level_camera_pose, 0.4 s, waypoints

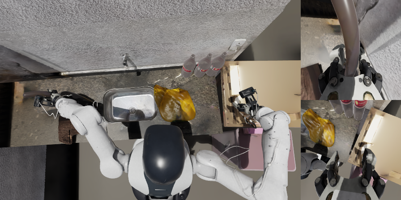R 456 1055 186, -26 80 54, 92 5 38, 74. L -741 1120 261, -80 39 46, 32 -37 87, 37. Camera 1357, -6 98 19, 100 6 0
R614764297474580554592505538074 L315780315420539546532463587037

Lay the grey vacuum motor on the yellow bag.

R614764297473580554592505538075 L323761312421511560552461576000
